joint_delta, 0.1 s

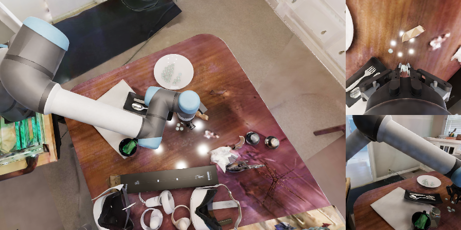R joints -211 -34 61 -116 -90 -51, 752 -300 64, -1 0 -100, 34 -94 0, 16. Camera 637 -489 948, 8 26 -96, 96 -29 0

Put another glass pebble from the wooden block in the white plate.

R499496500501500500484
